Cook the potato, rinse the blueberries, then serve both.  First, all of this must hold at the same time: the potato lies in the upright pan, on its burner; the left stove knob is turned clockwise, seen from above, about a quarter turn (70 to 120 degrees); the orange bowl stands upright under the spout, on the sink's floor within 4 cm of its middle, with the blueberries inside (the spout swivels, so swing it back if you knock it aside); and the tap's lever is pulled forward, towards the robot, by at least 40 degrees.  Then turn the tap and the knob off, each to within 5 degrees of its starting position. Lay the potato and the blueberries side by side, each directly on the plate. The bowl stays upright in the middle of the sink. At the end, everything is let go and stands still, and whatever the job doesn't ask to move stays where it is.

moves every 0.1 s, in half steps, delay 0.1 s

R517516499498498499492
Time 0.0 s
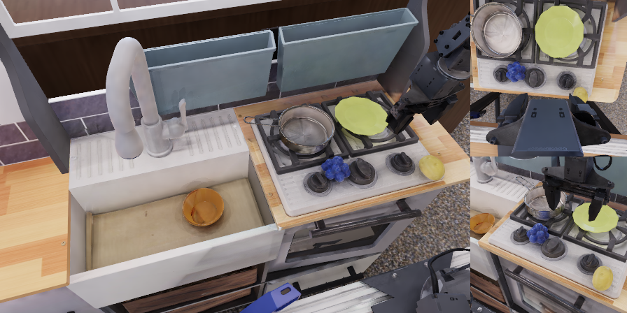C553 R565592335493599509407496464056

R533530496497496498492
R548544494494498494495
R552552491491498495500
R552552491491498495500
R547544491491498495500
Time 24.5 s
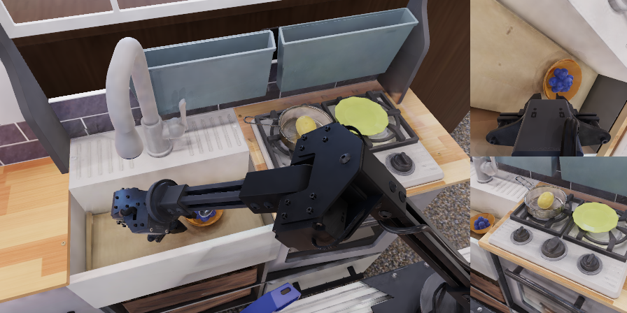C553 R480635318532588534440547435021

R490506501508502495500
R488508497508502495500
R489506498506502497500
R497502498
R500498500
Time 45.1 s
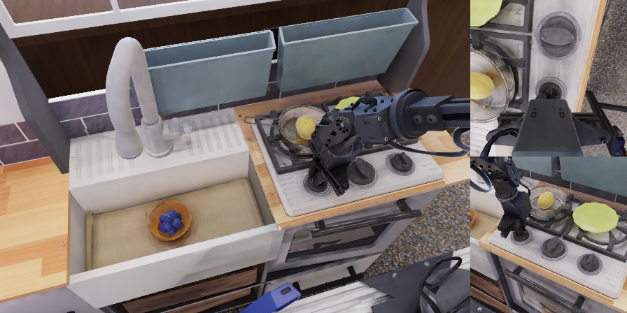C553 R536617328496599515463485592008

R502498501502468497493
R502500501502436492493
R502500501503412488493
R502500501504400486493
R502500501504396486493
R502500501504396486493
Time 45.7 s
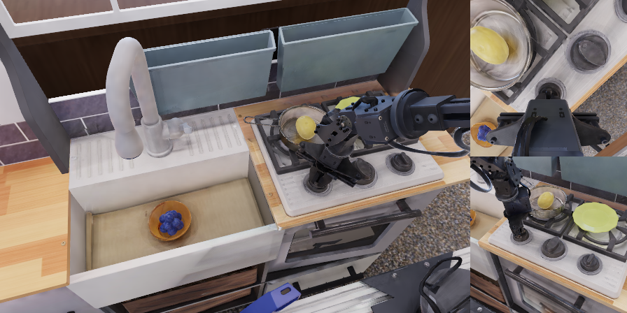C553 R536617327496599514412490547008

R499500502504396486493
R499500502505400487493
R499500502503424490493
R496500502504448493493
R497500501502468497493
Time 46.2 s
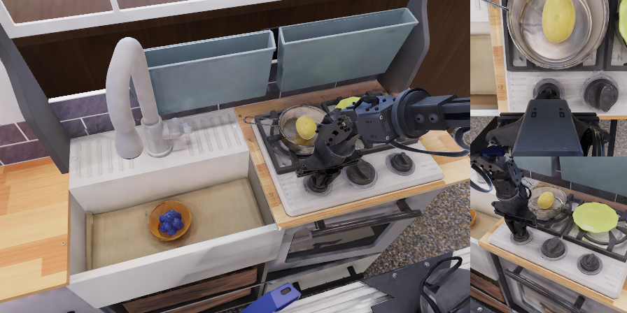C553 R536617327496599513405500470007

R496500502501480498493
R496500502503488499515
R496500502503492499515
R497500501501494498513
R495500497500494500500
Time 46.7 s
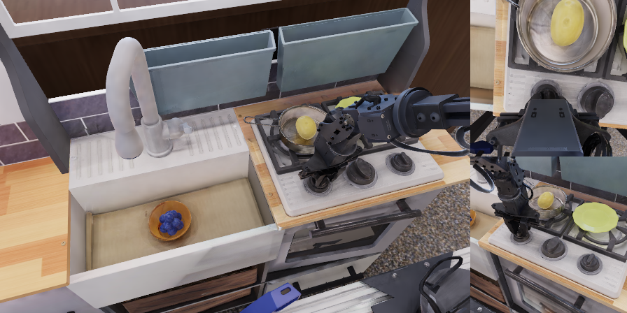C553 R537617328496599514408502461020

R492500498500494500500
R492500498500494500500
R494500499
R496500500
R497500498
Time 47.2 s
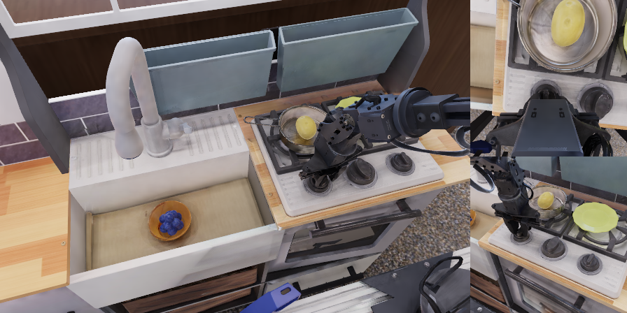C553 R537617328496599514408502460022

hold
hold
hold
hold
R496482500500500500514
R489464498500500500514
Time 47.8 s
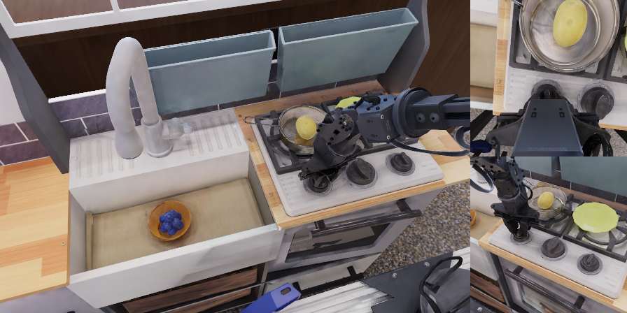C553 R537617328496599514409502459025

R472462500517500507508
R460466502535500516500
R452474495539498516500
R452482490537498515500
R450484494537496515500
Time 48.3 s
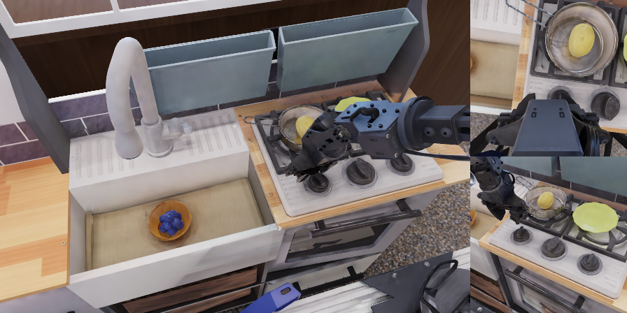C553 R529611328490594532408503460035

R451484492536496517500
R450486494536496517500
R449490496535496516500
R449494496535494516500
R453498498534496513500
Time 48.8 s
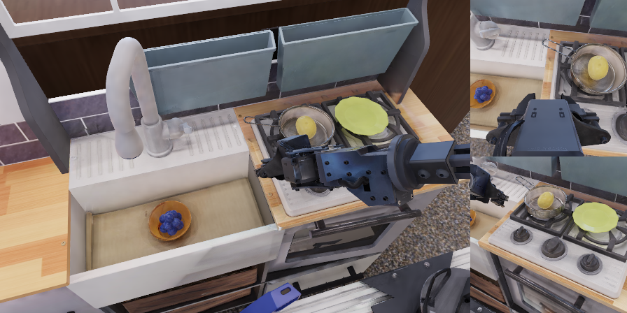C553 R516606328475574563408502461035

R455502501533496510500
R453502505535498511500
R455506506534498513500
R453506509534498513500
R453506512534498513500
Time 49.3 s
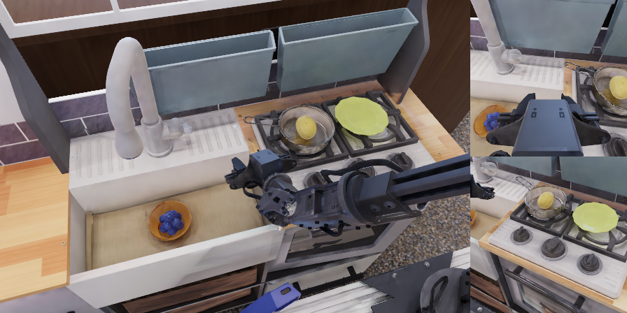C553 R506606329468548582408503461035

R450504514536498514500
R450508517536498514500
R451510520533498515500
R453510521533498515500
R451508520535500516500
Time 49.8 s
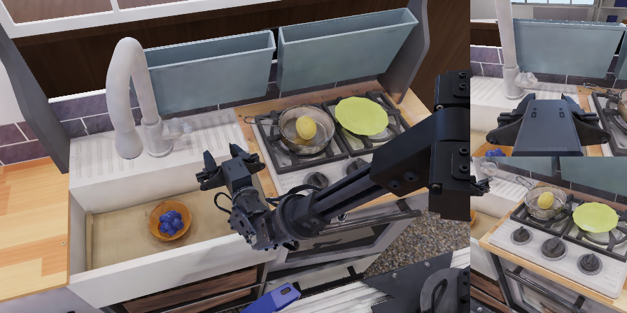C553 R494606334463515592408505462035

R455508522535500516500
R459508522532498517500
R476506516520498509500
R486502520510500506500
R492494525509502505500
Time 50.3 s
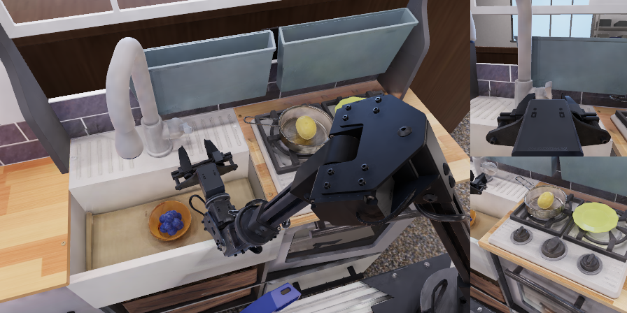C553 R485608337462489592408505462035

R492492525508502507500
R494494522508500507500
R497494517507500504500
R498496515
R497494517
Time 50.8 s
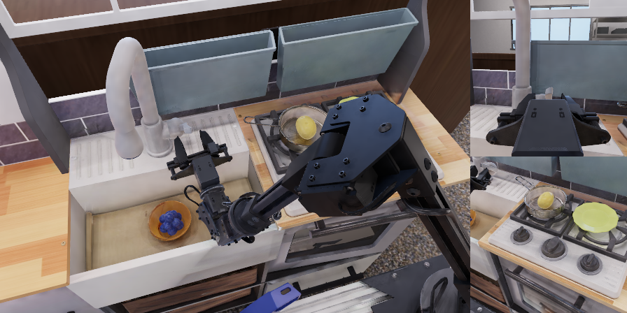C553 R483607341462483591407504462035

R496494519
R498496515
R498498511
R499500506
R500498504
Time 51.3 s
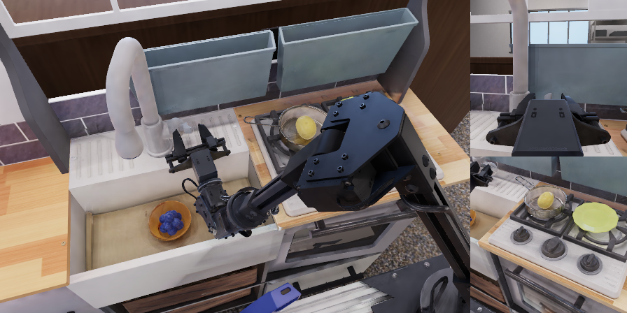C553 R482606343463480591407503463035

R501500505
R501500505
R501500505500500500471
R499500502500500500471
R498500499500500500483
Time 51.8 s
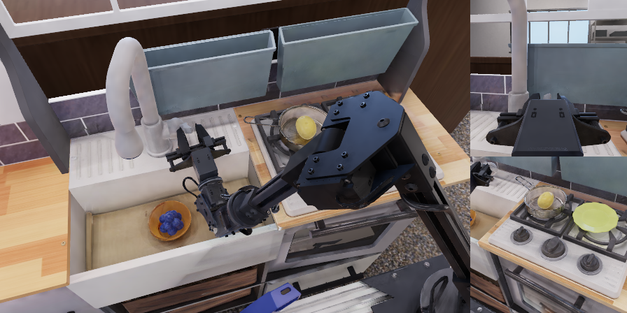C553 R482606344463480591407503463017

hold
hold
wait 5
R499492506484500495490
R497482510469500493490
R496482511460500488490
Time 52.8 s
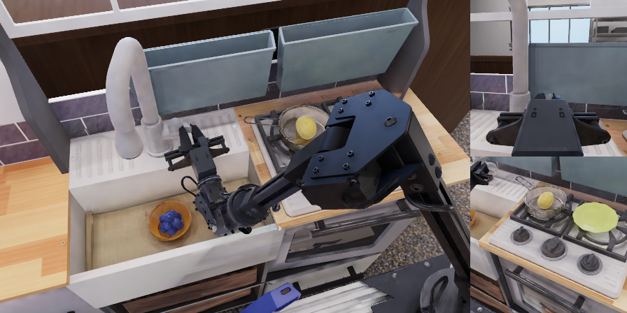C553 R482605345462487592407502462011

R497476512464500490490
R496478514466500491490
R496482514466498491490
R496484514464498490490
R496486514464500490490
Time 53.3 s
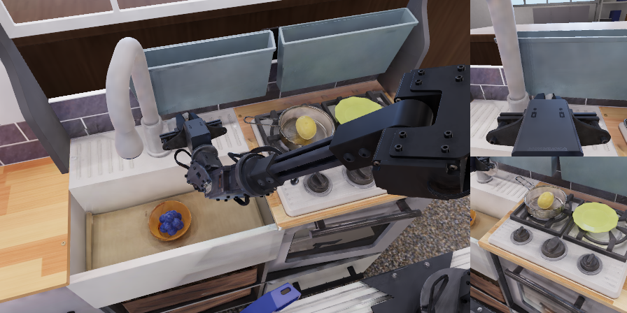C553 R481602348463523590407497463011

R498488508482500494490
R498490508484498495490
R498492511476498493490
R498492511478498494490
R498492511478500494490
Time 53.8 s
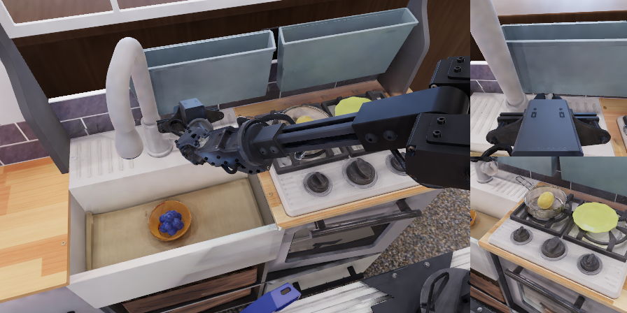C553 R480601351466545582407495464011

R498494511475500492490
R498492508486498496490
R500492504496498500490
R501496503497498498490
hold
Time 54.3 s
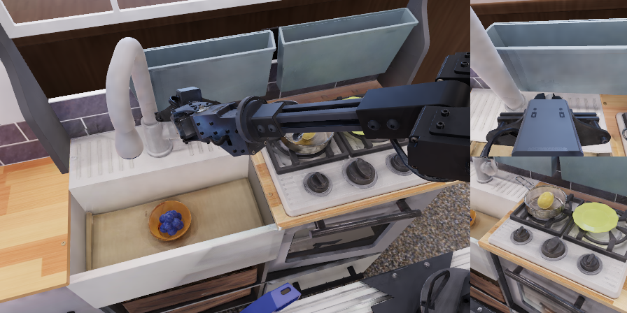C553 R480601353468558575407493465011

hold
R500496500501498498526
R500498500501500498526
R500498500499502502520
hold
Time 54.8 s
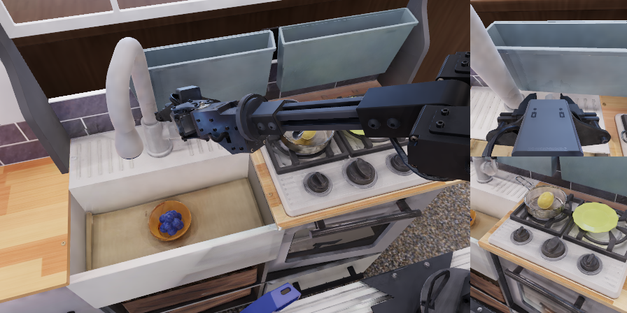C553 R480601353468558574407495464034

hold
hold
hold
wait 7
R507494483
R514488469
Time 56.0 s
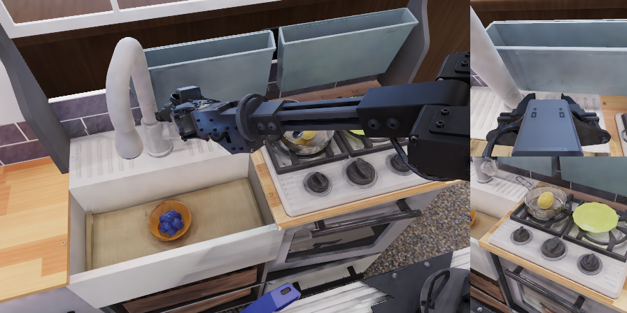C553 R480601353468559574407494464035

R507502460492488493513
R496524456485476482513
R494540459480474479507
R493542461481474482500
R491544460481472482500
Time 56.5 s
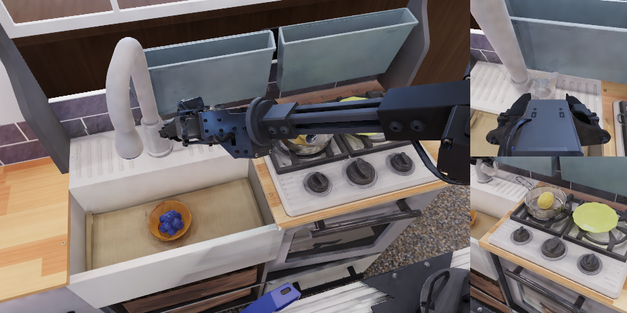C553 R481604345466570563412499453048

R491548460480472479500
R490548462480474479500
R490554462480474479500
R490554462480472479500
R492550463480474479500
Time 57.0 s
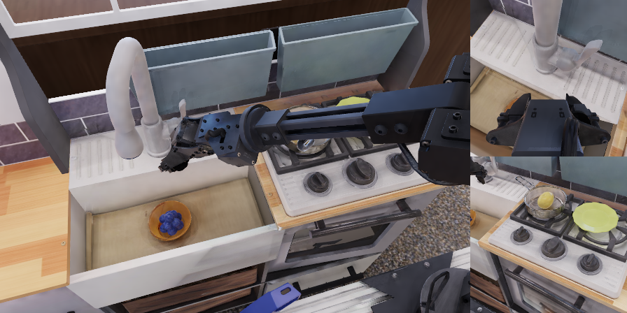C553 R479614335465584541426503432048

R491548464482476480500
R492544467483478481500
R493536473488482486500
R494530478490486489500
R495528481490486489500
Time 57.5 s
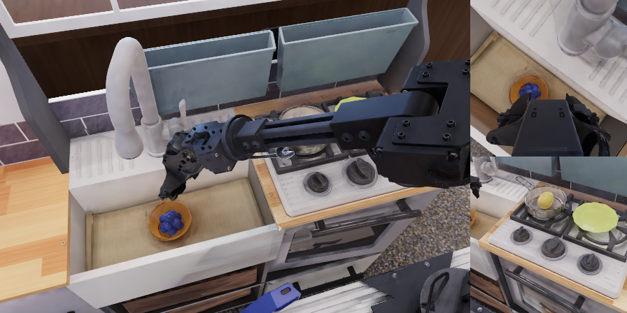C553 R478623328472593523440502420048

R496524484493488489500
R496520486493490491500
R496516486495492492500
R498516487495492492500
R497518489495492492500
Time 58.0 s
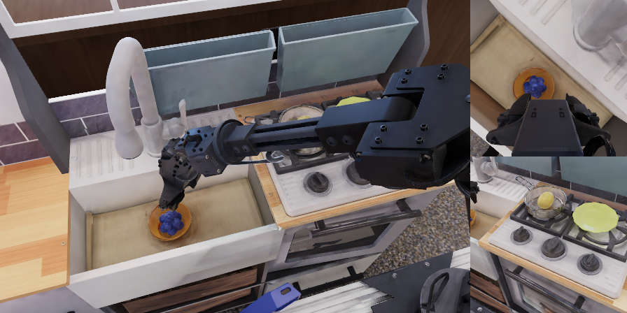C553 R477627326477596516446501416048

R496520486492490493500
R497516489496492495500
R497510494
R499508495
R499506497
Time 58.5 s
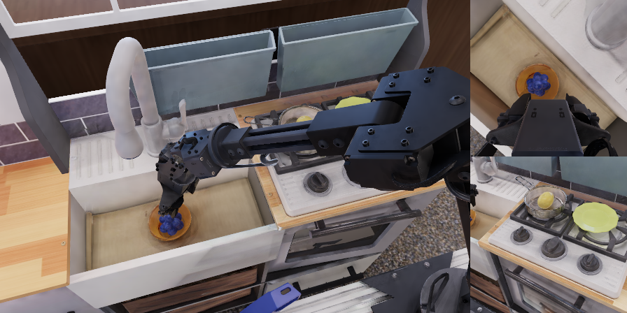C553 R477629324479597512450500414048

R499508497
R500508496
R499504497
hold
hold
hold
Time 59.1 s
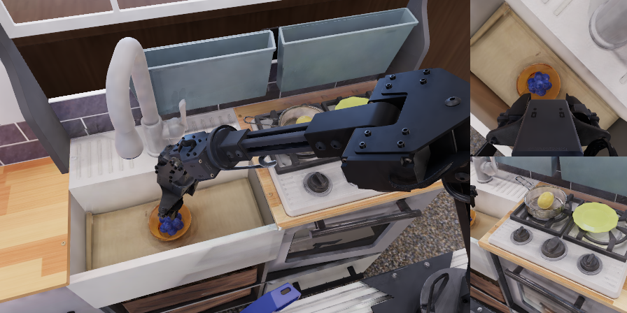C553 R477629323479597512450500413048

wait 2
R491518495
R481534489
R479542485
R484536488
R485526494
R492518498
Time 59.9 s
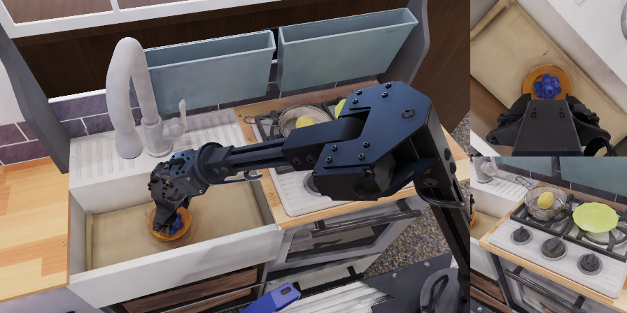C553 R473637320481598510451500413048

R493514500
R495514501
R494514503
R495516501
R496510502
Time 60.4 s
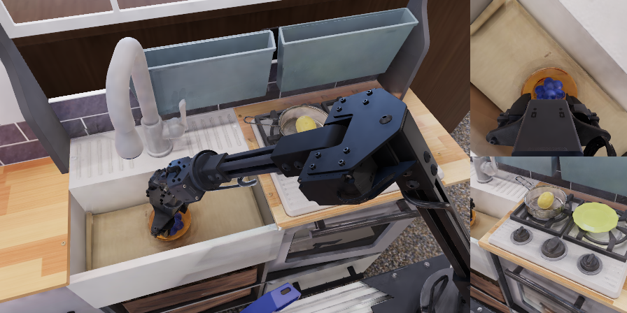C553 R472641320481598510451500413048

R496508502
R496510502
R498510503
R499508502
R499504502
